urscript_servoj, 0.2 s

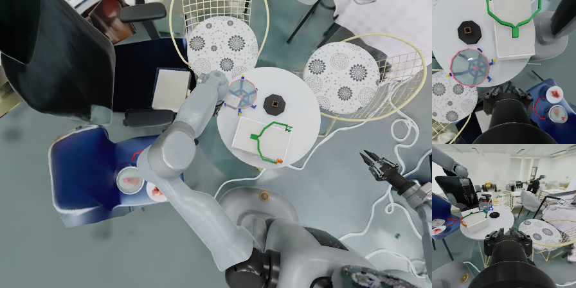R joints -96 31 56 121 46 -24 -34, 415 -238 199, 62 60 -50, 70 -72 0, 21. L joints 122 45 -57 -80 -35 0 55, 486 378 86, -5 -4 -100, -98 20 4, 27. Camera 221 327 1141, 12 2 -99, 20 -98 0
servoj([-1.6756, 0.5389, 0.9718, 2.1135, 0.7959, -0.4230, -0.5917]) # right
rq_move(203) # right
servoj([2.1329, 0.7811, -1.0001, -1.3885, -0.6099, 0.0045, 0.9535]) # left
rq_move(187) # left

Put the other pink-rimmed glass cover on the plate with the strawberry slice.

rq_move(201) # right
servoj([2.1462, 0.8425, -1.0247, -1.3643, -0.5966, -0.0249, 0.9590]) # left
rq_move(188) # left
